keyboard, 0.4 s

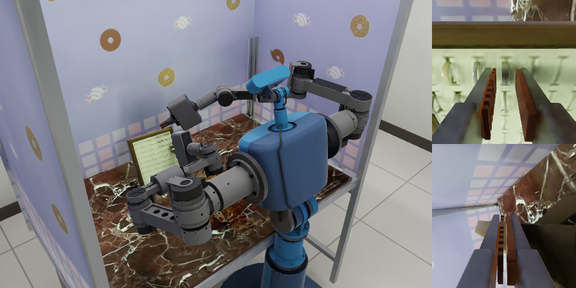R -222 877 1421, -87 49 -12, 48 87 6, 2. L -181 950 1352, -53 49 70, 26 87 -41, 13. Camera 1108, 0 56 83, 100 0 0

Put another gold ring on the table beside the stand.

L> a3 f2 w3 x2
